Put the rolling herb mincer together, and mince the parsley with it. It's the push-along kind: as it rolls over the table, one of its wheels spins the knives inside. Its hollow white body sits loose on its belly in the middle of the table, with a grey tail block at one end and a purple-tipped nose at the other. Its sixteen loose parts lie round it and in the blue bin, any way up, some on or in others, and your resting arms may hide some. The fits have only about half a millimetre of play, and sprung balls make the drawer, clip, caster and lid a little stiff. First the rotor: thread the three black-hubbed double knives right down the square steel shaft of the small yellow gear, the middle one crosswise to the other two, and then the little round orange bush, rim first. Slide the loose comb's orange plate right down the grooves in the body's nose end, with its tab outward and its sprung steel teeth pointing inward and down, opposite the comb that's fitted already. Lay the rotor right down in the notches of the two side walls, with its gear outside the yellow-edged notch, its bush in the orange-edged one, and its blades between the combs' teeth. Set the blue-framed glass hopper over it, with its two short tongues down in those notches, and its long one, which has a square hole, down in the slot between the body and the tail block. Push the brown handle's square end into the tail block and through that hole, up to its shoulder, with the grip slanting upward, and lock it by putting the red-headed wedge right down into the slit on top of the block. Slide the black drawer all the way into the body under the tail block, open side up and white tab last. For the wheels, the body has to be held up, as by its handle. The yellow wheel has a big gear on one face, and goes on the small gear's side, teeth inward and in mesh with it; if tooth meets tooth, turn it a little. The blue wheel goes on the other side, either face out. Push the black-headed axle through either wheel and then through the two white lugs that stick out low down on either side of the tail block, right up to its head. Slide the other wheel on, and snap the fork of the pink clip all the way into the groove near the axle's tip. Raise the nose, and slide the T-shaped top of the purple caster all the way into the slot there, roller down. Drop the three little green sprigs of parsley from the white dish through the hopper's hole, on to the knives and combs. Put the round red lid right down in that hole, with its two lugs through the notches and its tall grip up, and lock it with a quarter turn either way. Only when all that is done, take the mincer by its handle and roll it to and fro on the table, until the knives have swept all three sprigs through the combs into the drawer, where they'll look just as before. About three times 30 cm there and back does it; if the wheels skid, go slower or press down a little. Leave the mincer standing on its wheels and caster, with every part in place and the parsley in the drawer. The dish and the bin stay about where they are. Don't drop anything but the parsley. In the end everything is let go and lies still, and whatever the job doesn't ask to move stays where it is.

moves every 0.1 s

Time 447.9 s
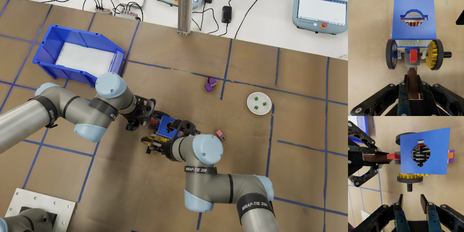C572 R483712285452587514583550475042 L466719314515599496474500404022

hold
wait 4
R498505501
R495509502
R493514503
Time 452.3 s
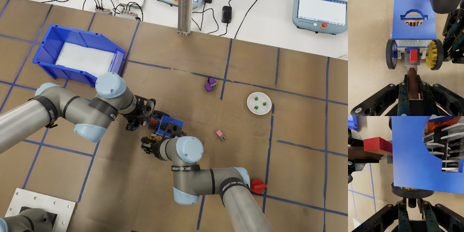C572 R472730287452586514583550476023 L466719315515599496474500404022

R500501500500500500472
R500501500500500500481
R500500500500500500481
R500500500500500500481
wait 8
R500500500500500499490
R500500500499500498490
R501500501499500497490
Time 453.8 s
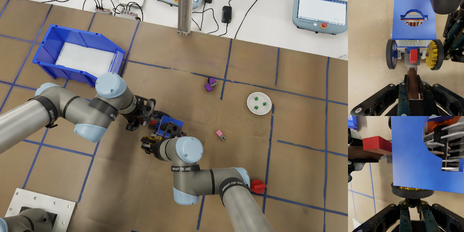C572 R472731287452587514583550476018 L466719315515599496474500404022

R501500501499500496490
R501500501498500496490
R501499502499500496490
R501499502499500497490
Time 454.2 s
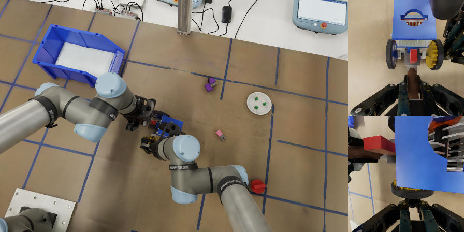C572 R472731287455588513585547475018 L466719315515599496474500404022

hold
hold
hold
hold
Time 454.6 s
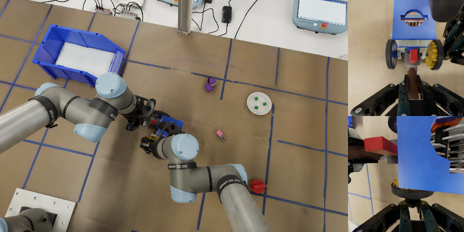C572 R472731287456589512586545475018 L466719314515599496474500404022

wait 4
R500500500500500500490
R500500500499500499490
R500500501
R501500501
R501500501
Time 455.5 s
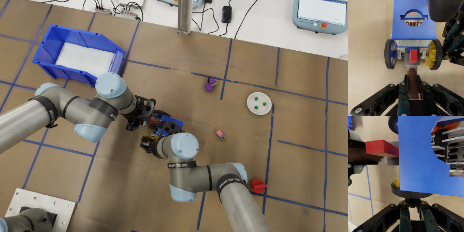C572 R472730288457589512586545475018 L466719315515599496474500404022

R501500502
R501500502
R501501503
R501501502
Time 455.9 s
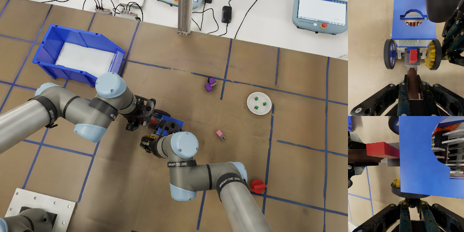C572 R473730289457590512586544475018 L466719315515599496474500404022

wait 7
R500500501
hold
R500500502
R501500503
R501500503
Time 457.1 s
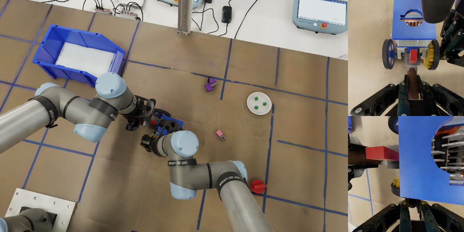C572 R473730289457590512586544475018 L466719315515599496474500404022

R501500502
hold
hold
hold
hold
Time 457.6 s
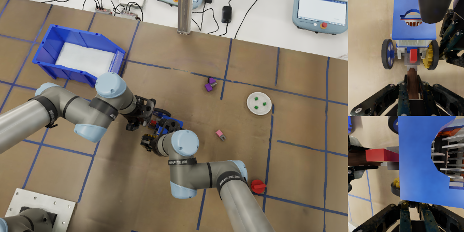C572 R473731290457590512586544475018 L466719314515599496474500404022

R500500501501500500519
R500500501501500500519
R500500501501500500519
R500500500501500500519
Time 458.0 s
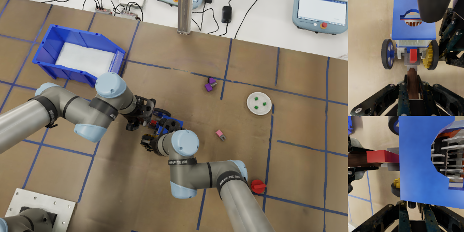C572 R473730290457590512586545475031 L466719315515599496474500404022

R499500499500500500512
hold
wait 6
R503494499
R506489499
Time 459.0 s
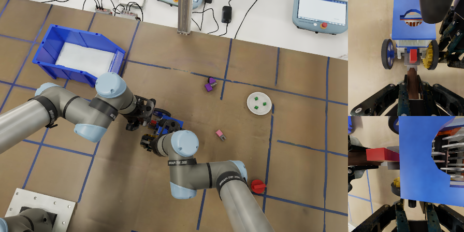C572 R473730290457590512586544475037 L466719315515599496474500404022

R507486499
R509483499
R510481498
R509482498
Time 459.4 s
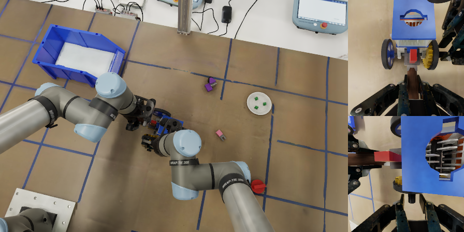C572 R475726289457590512586544475037 L466719315515599496474500404022

R510481498
R510480498
R509482498
R507487499
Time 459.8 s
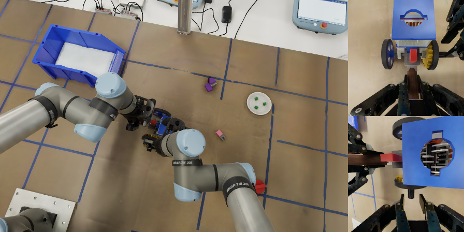C572 R477722288457590512586544475037 L466719315515599496474500404022

R505491500
R503495501
R502497501
R501498502
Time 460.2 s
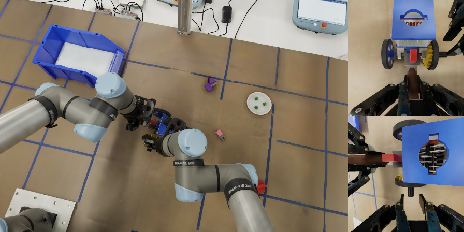C572 R478721288457590512586544475037 L466719315515599496474500404022

R501498502
R501499502
R500499502
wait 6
R508496499500505500500
R528485499500515499500
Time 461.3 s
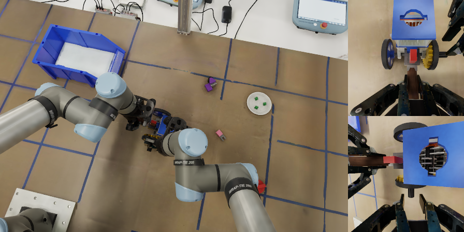C572 R478720289457590513586545474037 L466719315515599496474500404022

R553473497499529499500
R574464494499541500500
R581462490500546500500
R572468489500541501500
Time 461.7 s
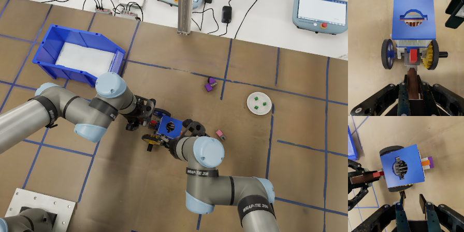C572 R493712288463590524575544451037 L466719315515599496474500404022

R551478490500530501500
R532487493500518501500
R517493495500510500500
R508497497500505500500
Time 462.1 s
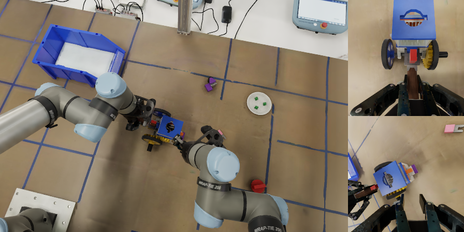C572 R503708287468589531564545437037 L466719315515599496474500404022

R504499498
R502500498
hold
hold
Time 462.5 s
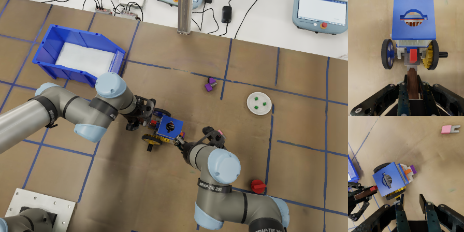C572 R503708286468589531562545436037 L466719315515599496474500404022

hold
R500501501
R502502503498502500500
R505503505496506500500
R509505509492511500500
R513506513489516500500
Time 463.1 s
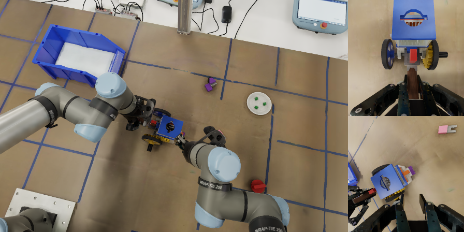C572 R505709287470590530559542432037 L466719315515599496474500404022

R517507516486520500500
R520509519484525499500
R524510521481529498500
R527512522480532497500
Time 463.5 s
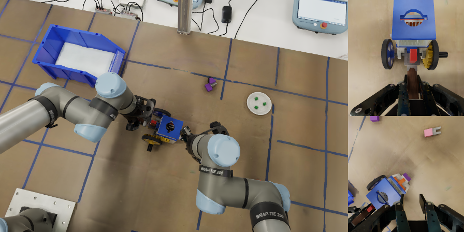C572 R510711291476594523545532416037 L466719315515599496474500404022

R529513524479536496500
R531513524478538494500
R533514525478540493500
R534514525478542491500
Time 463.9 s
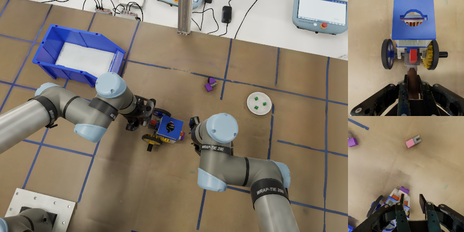C572 R517714297485598512517514402037 L466719315515599496474500404022

R535514525479543489500
R536513524480543487500
R535512524482543485500
R535511523483542484500
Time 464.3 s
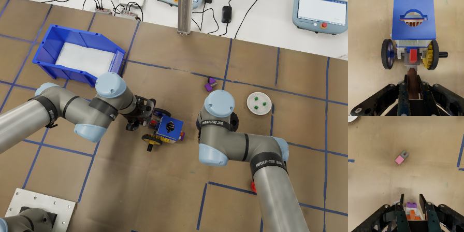C572 R526717302497600498481497402037 L466719315515599496474500404022

R534510522485541483500
R532510521487539482500
R531509520488536481500
R529508519490534481500
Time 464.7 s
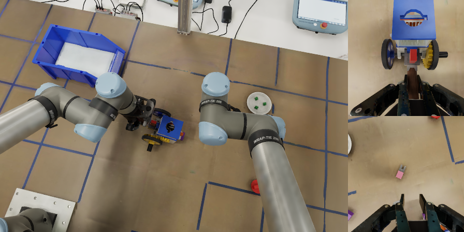C572 R534720307509598485449491414037 L466719315515599496474500404022

R526507517492530482500
R523505516493527483500
R520504514495523484500
R517503512496520486500
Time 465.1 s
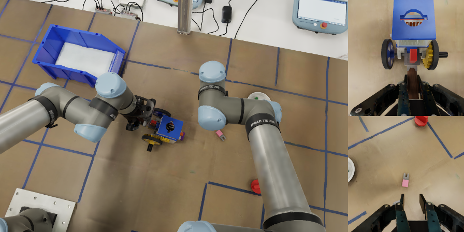C572 R540721311518595475430495429037 L466719315515599496474500404022

R513503510497515489500
R509502507498511492500
R505501505498507495500
R502501503499504497500
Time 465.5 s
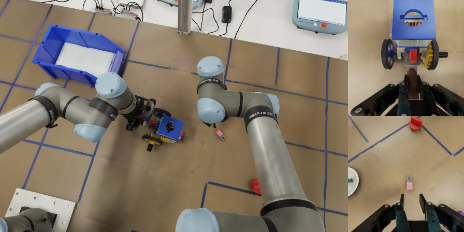C572 R543722313523593471422499437037 L466719315515599496474500404022

R501501502
hold
hold
hold
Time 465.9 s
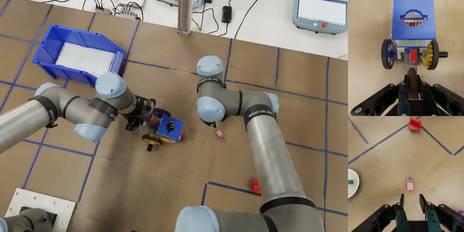C572 R543722313523593471421500438037 L466719315515599496474500404022

hold
R500503500
R501506498
R502508497
R502509497
R503510496
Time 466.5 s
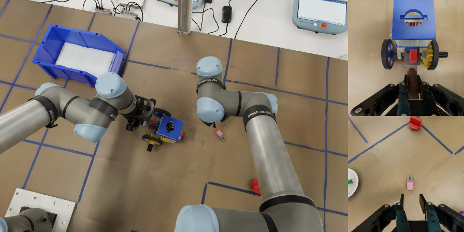C572 R543723313523593471422500438037 L466719315515599496474500404022

R503510496
R503510496
R503509496
R503508496
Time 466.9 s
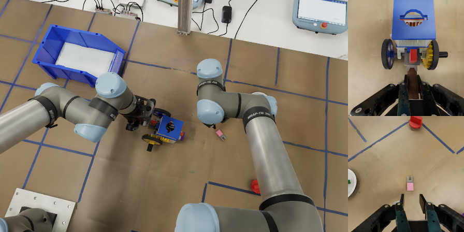C572 R543726312523593471422500438037 L466719315515599496474500404022

R503507496
R503506497
R502506497
R502505497
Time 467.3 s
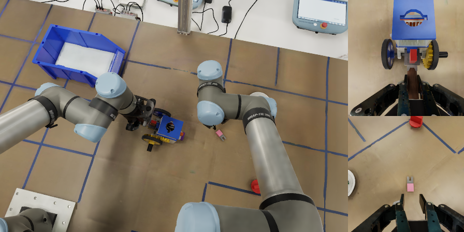C572 R544727312523593471422500438037 L466719315515599496474500404022

R502505497
R502505497
R502505497
R502505497
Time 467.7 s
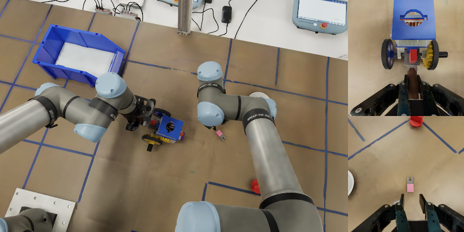C572 R544728312523593471422500438037 L466719315515599496474500404022

R502505497
R502505497
R502505498
R502505498
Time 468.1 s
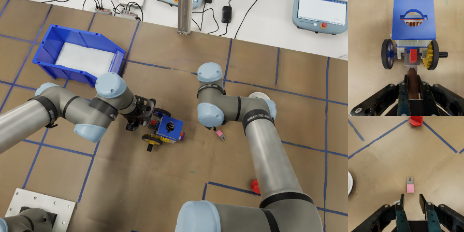C572 R544729311523593471422500438037 L466719315515599496474500404022

R502505498
R502504498
R502503498
R502502498
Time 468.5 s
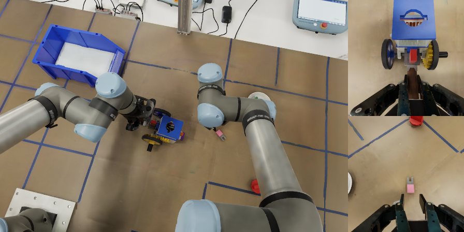C572 R544730311523593471422500438037 L466719315515599496474500404022

R502502498
R501501498
hold
hold
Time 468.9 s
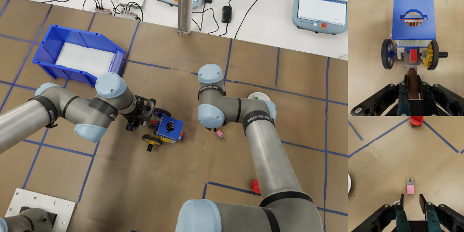C572 R545730311523593470422500438037 L466719315515599496474500404022

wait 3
R501502500
R502506498
R503510497
R504513496
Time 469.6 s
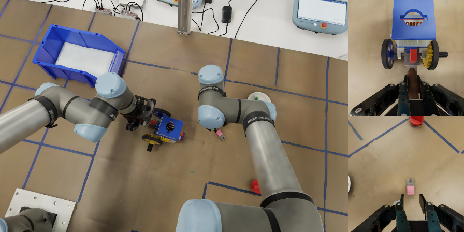C572 R545731310523593471422500438037 L466719315515599496474500404022

R504517495
R505520494
R504517495
R504518494
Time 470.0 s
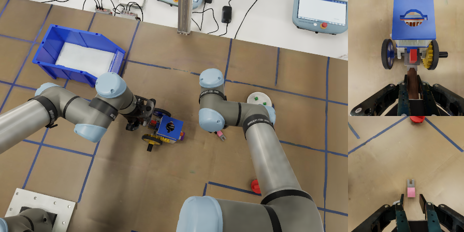C572 R546735309523593471422500438037 L466719315515599496474500404022

R505519494
R504516495
R503514496
R502511497
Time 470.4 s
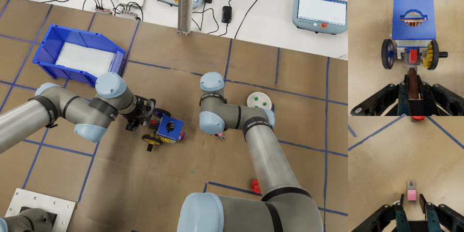C572 R547738308523593471422500438037 L466719315515599496474500404022

R502509497
R502507498
R501506498500499500462
R501504499500499500462
